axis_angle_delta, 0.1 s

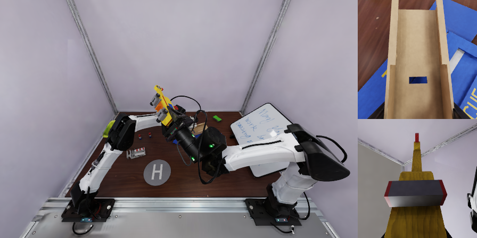R 187 48 390, 71 59 39, -6 60 -80, 44. L 422 -67 61, 23 -63 -74, -96 -29 -5, 64. Camera -171 0 651, 78 1 -63, 0 -100 -1

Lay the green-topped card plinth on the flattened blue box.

right position: 0.0 0.0 0.0; rotation: -0.98 0.20 -0.01 0.1; gripper: 0.0
left position: -0.5 1.1 -2.8; rotation: 0.62 0.70 0.35 5.3; gripper: 4.8
